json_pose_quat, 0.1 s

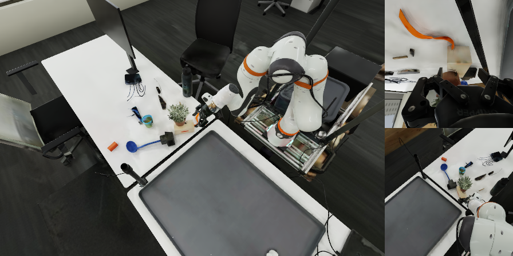R 352 -441 78, 53 -34 -78, 55 84 1, 88. Camera 771 -6 1002, -35 -38 -86, -74 67 0
{"arm": {"position": [0.352, -0.441, 0.078], "rotation": [0.320, 0.271, 0.903, -0.092], "gripper": 0.088}}

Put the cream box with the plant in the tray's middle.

{"arm": {"position": [0.352, -0.447, 0.079], "rotation": [0.322, 0.270, 0.902, -0.095]}}
